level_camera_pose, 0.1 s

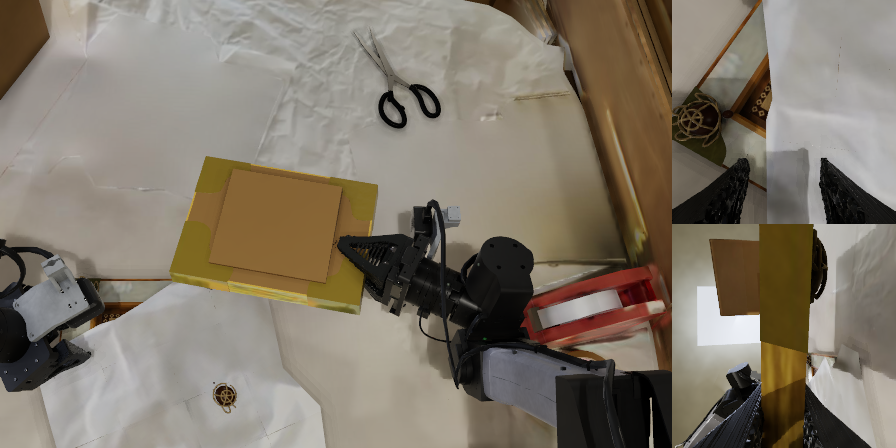R 127 722 328, -88 14 44, 13 99 -7, 17. L -190 810 226, 50 84 21, 54 -11 -83, 50. Camera 857, 14 89 44, 99 -16 0
R532681332412514544513599493017 L453702306550584521554489417050

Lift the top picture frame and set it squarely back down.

R532681332412514544513599493000 L453705310550583524555491417050
